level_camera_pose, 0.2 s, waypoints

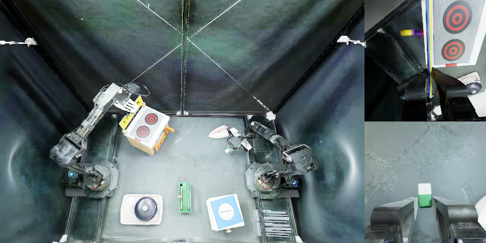R 296 1154 393, -46 84 -29, -61 -7 79, 20. L -275 939 499, -1 100 0, 88 1 -48, 4. Camera 1231, 1 90 44, 100 -1 0
R574789348454584471439493579020 L431735375499600500588501452004

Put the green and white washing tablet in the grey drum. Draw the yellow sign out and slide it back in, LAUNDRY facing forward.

R557788350453587489440478577000 L432730376500600500573500432000
